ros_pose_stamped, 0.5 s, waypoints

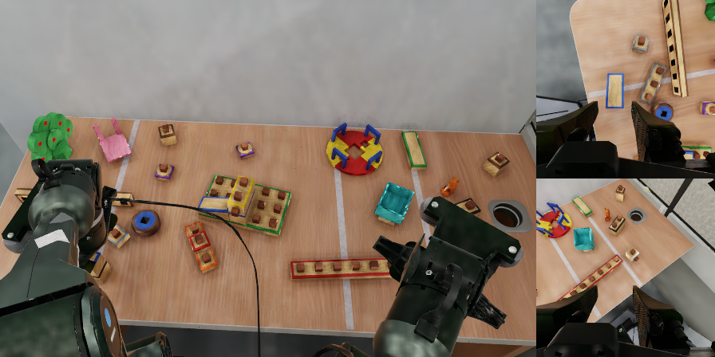R 135 -247 142, 37 -27 -89, -58 -81 0, 52. L 171 272 84, 3 24 -97, 99 -17 -1, 52. Camera -112 -31 712, 58 3 -81, 6 -100 0
right_pose: {position: {x: 0.1349, y: -0.2473, z: 0.1420}, orientation: {x: 0.926, y: -0.296, z: 0.223, w: 0.073}}
right_gripper: {position: 0.0523}
left_pose: {position: {x: 0.1707, y: 0.2725, z: 0.0844}, orientation: {x: -0.760, y: -0.638, z: -0.091, w: 0.085}}
left_gripper: {position: 0.0523}

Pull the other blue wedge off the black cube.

right_pose: {position: {x: 0.1349, y: -0.2475, z: 0.1421}, orientation: {x: 0.926, y: -0.296, z: 0.223, w: 0.074}}
right_gripper: {position: 0.0530}
left_pose: {position: {x: 0.1708, y: 0.2845, z: 0.0485}, orientation: {x: -0.759, y: -0.639, z: -0.092, w: 0.086}}
left_gripper: {position: 0.0531}
